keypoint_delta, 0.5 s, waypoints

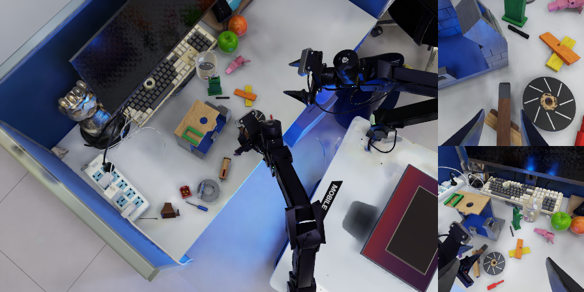R 212 1049 503, -86 47 20, 23 1 97, 88. L 92 1269 412, -43 70 57, 80 0 60, 36. Camera 1332, 0 96 27, 100 0 0

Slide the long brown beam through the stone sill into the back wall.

R500500500 L482531529496502494503500500
